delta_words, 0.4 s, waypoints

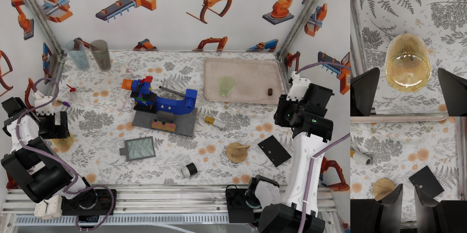R 377 722 413, 5 71 71, 100 0 -8, 17. L -453 869 408, 1 87 49, 100 -3 3, 90. Camera 954, 2 87 49, 100 -2 0

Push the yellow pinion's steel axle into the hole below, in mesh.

R down 1 near 1 tipaway 0 close 1 L left 1 down 5 away 4 cw 1 tipleft 1 close 1
